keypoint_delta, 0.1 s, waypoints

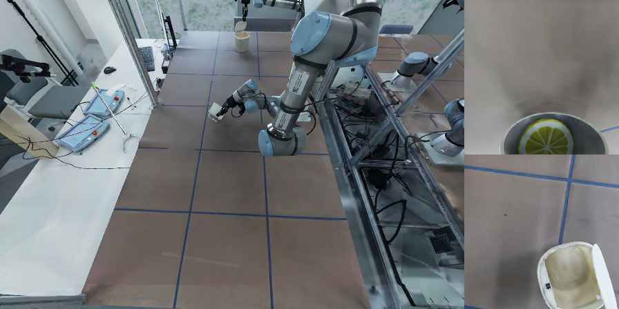R 101 744 1912, -4 100 -3, -12 2 99, 26. L -94 967 1016, -70 71 2, -22 -19 -96, 81. Camera 1023, 0 82 57, 100 0 0

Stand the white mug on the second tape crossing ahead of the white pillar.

R501499500500500494498501503 L510511497489486545469468470
